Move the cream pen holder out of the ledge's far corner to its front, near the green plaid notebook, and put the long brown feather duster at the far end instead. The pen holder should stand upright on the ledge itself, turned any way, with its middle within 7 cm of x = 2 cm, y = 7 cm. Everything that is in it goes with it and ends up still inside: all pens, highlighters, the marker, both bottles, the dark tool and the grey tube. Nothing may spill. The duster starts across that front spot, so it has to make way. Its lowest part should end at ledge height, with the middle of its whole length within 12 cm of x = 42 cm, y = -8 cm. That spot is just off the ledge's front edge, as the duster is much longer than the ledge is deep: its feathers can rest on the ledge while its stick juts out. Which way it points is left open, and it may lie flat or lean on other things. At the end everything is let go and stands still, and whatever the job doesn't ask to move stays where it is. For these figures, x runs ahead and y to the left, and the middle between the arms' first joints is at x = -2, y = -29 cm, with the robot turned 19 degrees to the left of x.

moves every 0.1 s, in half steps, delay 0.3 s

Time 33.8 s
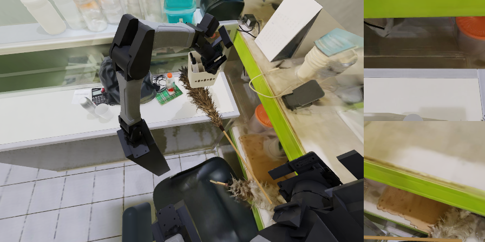C564 R570602253567565535547499412075 L538633387568571518519507402052

L454478448499508495490
L450482446500508493490
L432490433496508495490
L449490445495508497490
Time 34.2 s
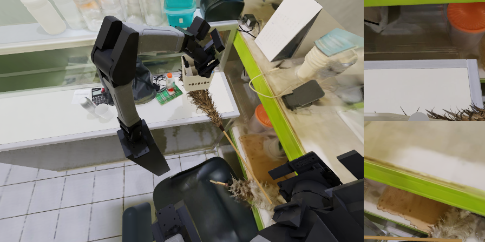C564 R570602253567565535547499412075 L530632380569570517517507402052

L450490451496508495490
L443496447496510495490
L426504432495510497490
L419506433494508499490
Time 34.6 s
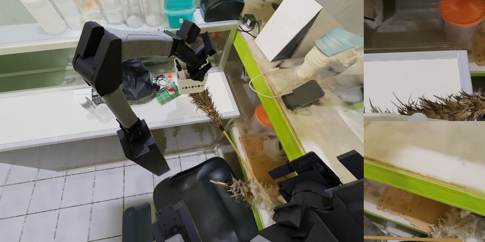C564 R570602253567565535547499412075 L521631374571569517516508402052

L421508434494510499490
L424510436491510499490
L421518434490510501490
L419522433488512500490
